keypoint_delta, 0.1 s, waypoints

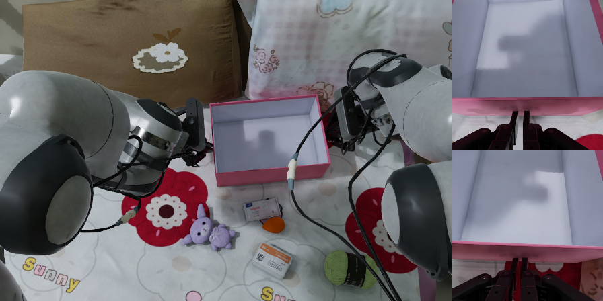R 264 917 521, -50 85 13, -9 -20 98, 8. L -47 924 490, 56 81 17, 8 15 -99, 10. Camera 990, 0 89 46, 100 0 0

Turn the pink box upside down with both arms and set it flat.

R495494492500501495500499504 L507500502500500504500501495
